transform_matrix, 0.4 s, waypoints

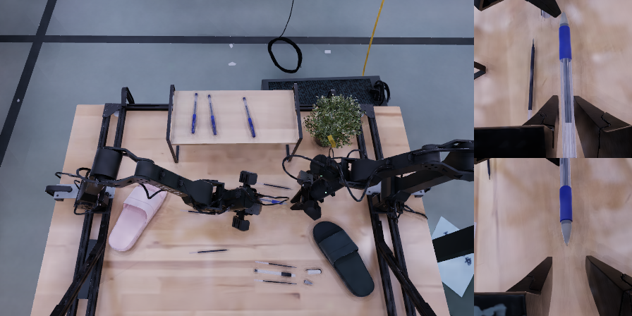R -10 -168 44, -25 66 -70, 87 -16 -47, 23. L 5 -58 48, 25 -69 -68, -87 15 -47, 9. Camera -300 20 1051, 41 -1 -91, 0 -100 1
right matrix: 0.426 0.869 -0.253 -0.010 0.729 -0.164 0.665 -0.168 0.536 -0.467 -0.703 0.044; gripper: 0.023
left matrix: -0.431 -0.867 0.250 0.005 -0.709 0.154 -0.689 -0.058 0.558 -0.474 -0.681 0.048; gripper: 0.009

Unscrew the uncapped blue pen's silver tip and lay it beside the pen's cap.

right matrix: 0.437 0.862 -0.258 -0.009 0.722 -0.164 0.672 -0.145 0.537 -0.480 -0.694 0.042; gripper: 0.024
left matrix: -0.435 -0.862 0.262 0.006 -0.711 0.149 -0.687 -0.058 0.553 -0.485 -0.677 0.047; gripper: 0.000
